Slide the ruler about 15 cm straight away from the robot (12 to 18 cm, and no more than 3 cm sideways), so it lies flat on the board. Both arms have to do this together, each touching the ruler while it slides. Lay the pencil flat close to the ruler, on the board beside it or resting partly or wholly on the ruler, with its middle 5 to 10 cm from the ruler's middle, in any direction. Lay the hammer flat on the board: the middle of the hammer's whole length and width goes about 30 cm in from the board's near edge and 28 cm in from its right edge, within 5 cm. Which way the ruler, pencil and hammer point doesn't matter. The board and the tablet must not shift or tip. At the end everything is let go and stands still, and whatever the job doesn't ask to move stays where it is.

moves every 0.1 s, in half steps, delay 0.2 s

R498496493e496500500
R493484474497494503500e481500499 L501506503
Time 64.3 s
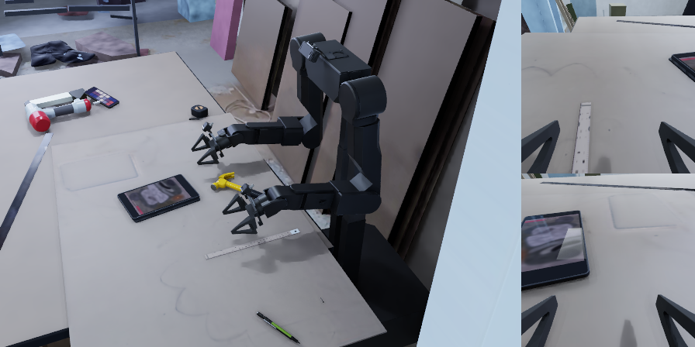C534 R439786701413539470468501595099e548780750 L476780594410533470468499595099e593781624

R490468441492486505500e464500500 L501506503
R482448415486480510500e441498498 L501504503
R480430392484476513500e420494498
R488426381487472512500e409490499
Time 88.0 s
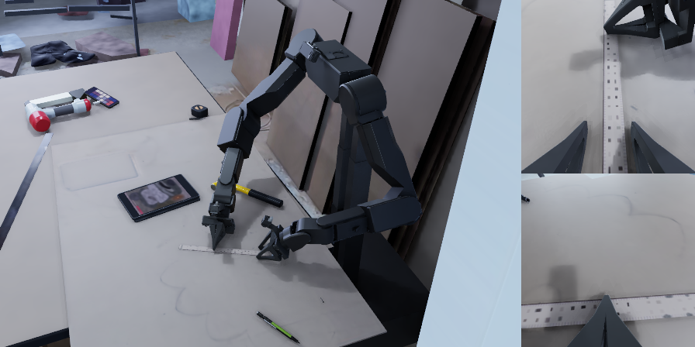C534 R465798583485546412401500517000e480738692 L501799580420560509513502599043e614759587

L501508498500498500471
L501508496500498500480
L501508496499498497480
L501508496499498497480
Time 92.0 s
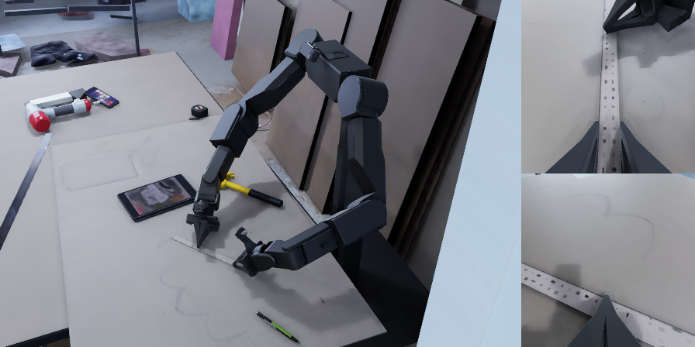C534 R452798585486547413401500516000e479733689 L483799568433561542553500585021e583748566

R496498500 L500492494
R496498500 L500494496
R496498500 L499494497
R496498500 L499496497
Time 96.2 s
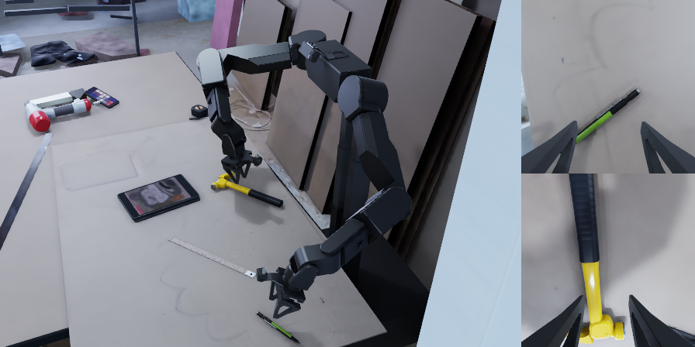C534 R485784659512599492445500417044e457695724 L511784508453588492485501599063e596729556

R520504522 L521538495505498493500
R521506523501494498500 L521538495503498492500
R522504516501494498500 L518534498503498492500
R521502512501494498500 L515532506505500493500
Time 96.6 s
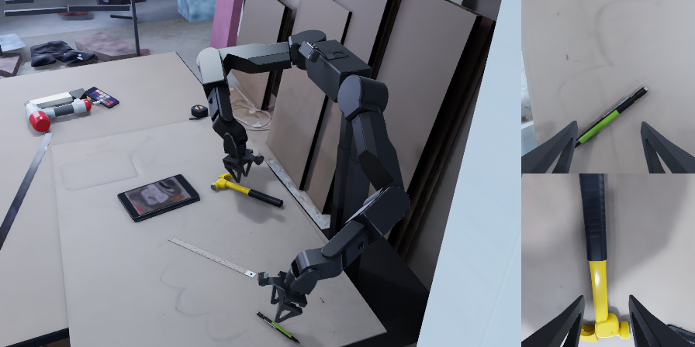C534 R485784661512599492445499417044e457695725 L513785506453588491484501599063e595729556

R520502509501494498500 L512530509505500493500
R518504509501494498500 L514528509503500492500
R518504509501494498500 L511528510503500492500
R518504509501494496500 L511528510503502492500
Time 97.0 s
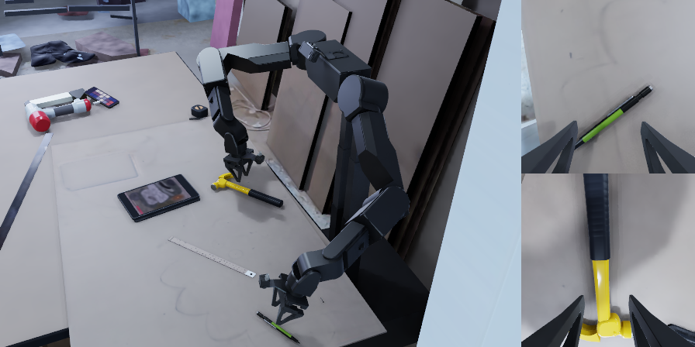C534 R486784662511599492445499416044e457695726 L513786505453588491484501599063e594728556

R514502507 L507524509504502495500
R507502505 L509520505
R506500502 L502514505
L498508506
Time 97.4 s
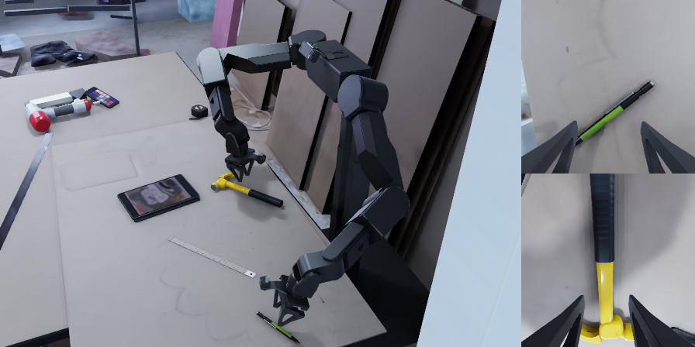C534 R487784662512599492447500415044e457696726 L514788505455589492484501599063e594728556

L498506506
L499506504
L499504504
L498504506
L496504505
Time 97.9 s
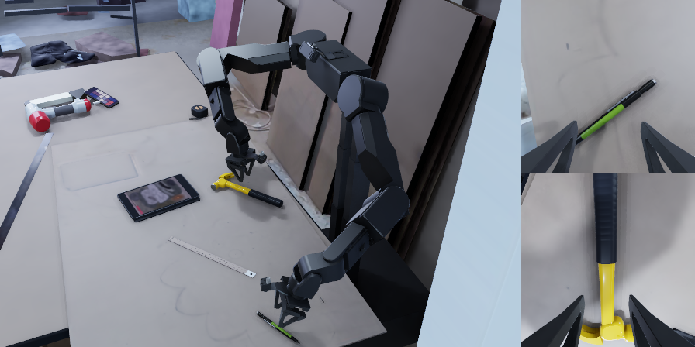C534 R488784663513599492447500415044e457696726 L515788505456589492484501599063e594728556

L494502504
L497502503
hold
hold
hold
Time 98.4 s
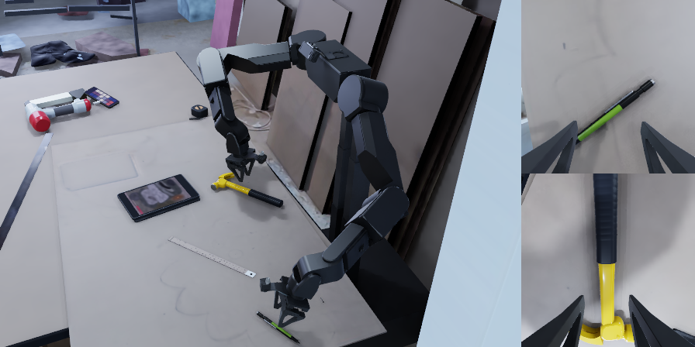C534 R488784663513599492447500415044e457697726 L515789506455589493484500599063e592728555

R498522499 L501510498500510494500
R499542497499496502500 L501522496500520489500
R500556500 L498532489501516492500
R498554495 L502542490502512490500
R497542490 L506542496503504492500
R498532489 L500532500
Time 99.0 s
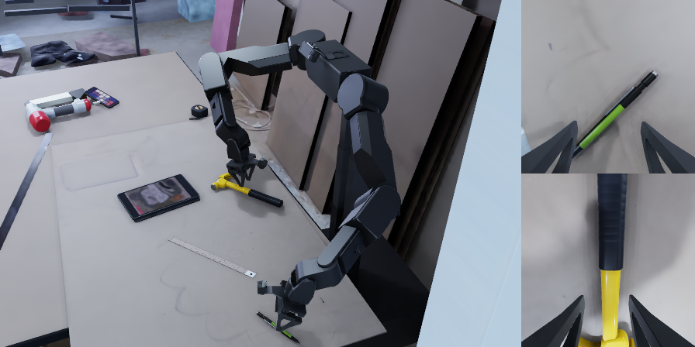C534 R488793664513599492449500414044e457701725 L515795505462593498500503600063e587727554

R498520489e504526495 L503520499
R498514489e503522497 L498508499
R501508485 L496504500
R492502486 L496506500
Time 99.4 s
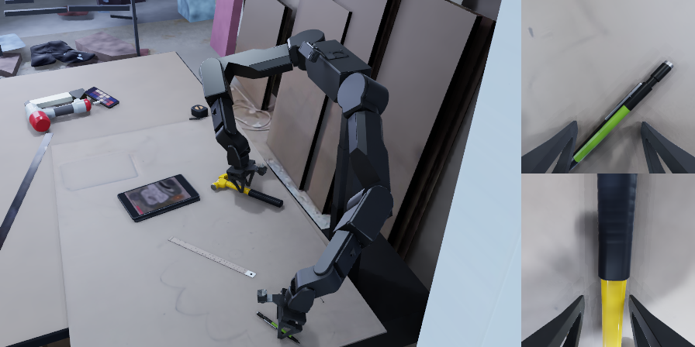C534 R489799665513599493449501414044e458706725 L516800505463593499500501600063e583727554

R493500485 L496508500
R495502485 L497510503
R497502486 L497510503
R499500487 L497510503
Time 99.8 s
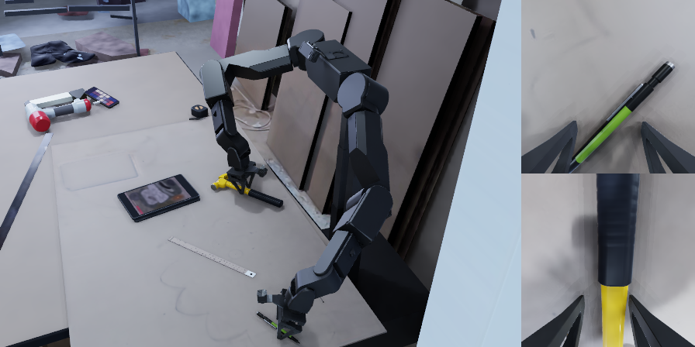C534 R488800665513599493449501414044e458707725 L515800504463593498500502600064e582727554

R499500487 L498512506
R497500484 L498512506
R499498485498500499460 L496510505502500501460
R497498484497500501460 L496510505502500501460
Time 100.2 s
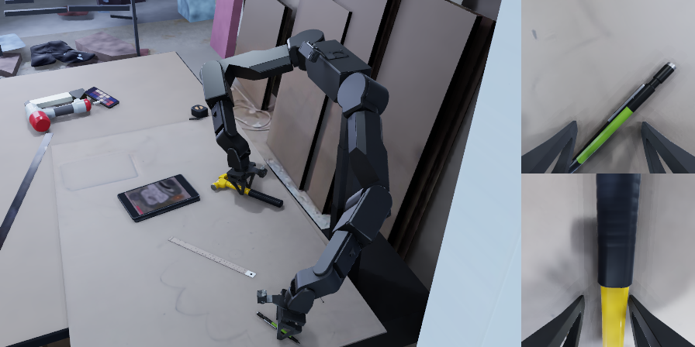C534 R488800665513599493449501414044e458708725 L515800504462593498500502600064e582726554

R499498487499498502470 L502510501501498498460
R500498487499498502478 L507510498500498496470
R500496487497498501478 L508508496499496497486
R501496492498500499478 L508504501501500498492
